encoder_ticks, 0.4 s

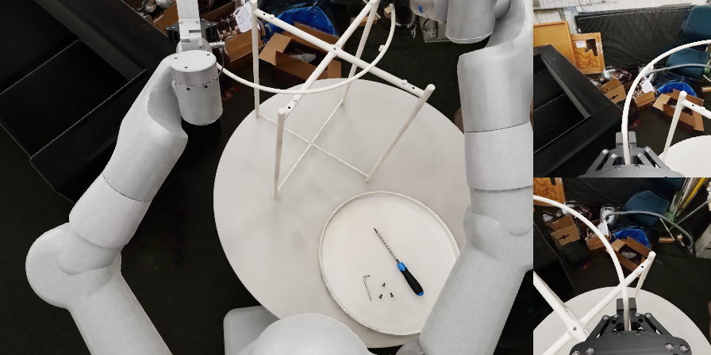R joints 128 20 -102 -29 103 65 -2, 704 -262 640, 84 4 -55, 11 -99 8, 6. L joints -119 20 79 -63 -129 43 68, 660 132 641, 92 9 -38, 8 -100 -6, 7. Camera 128 49 1113, 39 -4 -92, -11 -99 0
3502,2276,891,1722,3216,2788,2021,6,699,2270,2948,1335,581,2540,2819,7

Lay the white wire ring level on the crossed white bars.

3498,2341,816,1691,3215,2739,2097,0,722,2208,2961,1344,594,2490,2834,0
